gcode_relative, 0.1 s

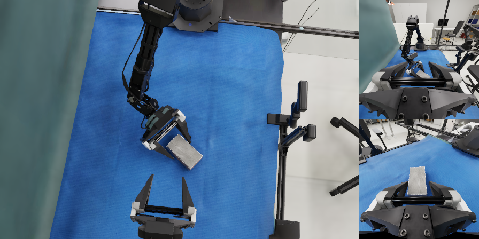R -6 46 30, -70 56 -45, 62 78 1, 68. L 4 186 265, 2 -99 -12, -100 -2 0, 69. Camera -36 287 1166, 3 -28 -96, -99 -12 0

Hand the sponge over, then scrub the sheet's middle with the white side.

T1 G91 G1 X0.0 Y0.0 Z0.0 A0.0 B0.0 C0.0 S68.6
